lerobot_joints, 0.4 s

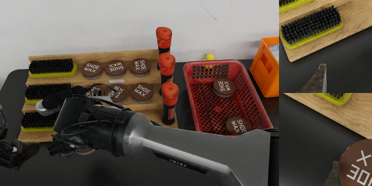R joints 68 130 -118 -21 61 45, 280 172 104, 40 22 -89, 49 -87 1, 65. L joints 26 57 -37 -41 53 68, 246 291 163, 56 -28 -78, -44 -90 1, 82. Camera 0 34 569, 66 2 -75, -3 -100 -4
{"right_j1.pos": 67.8, "right_j2.pos": 129.9, "right_j3.pos": -117.7, "right_j4.pos": -21.4, "right_j5.pos": 61.1, "right_j6.pos": 44.6, "right_grip.pos": 66, "left_j1.pos": 26.0, "left_j2.pos": 56.8, "left_j3.pos": -36.7, "left_j4.pos": -41.1, "left_j5.pos": 52.9, "left_j6.pos": 67.6, "left_grip.pos": 82}

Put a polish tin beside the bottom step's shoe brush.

{"right_j1.pos": 68.5, "right_j2.pos": 131.8, "right_j3.pos": -122.7, "right_j4.pos": -22.1, "right_j5.pos": 63.9, "right_j6.pos": 44.3, "right_grip.pos": 55, "left_j1.pos": 26.0, "left_j2.pos": 56.8, "left_j3.pos": -36.7, "left_j4.pos": -41.1, "left_j5.pos": 52.9, "left_j6.pos": 67.6, "left_grip.pos": 83}
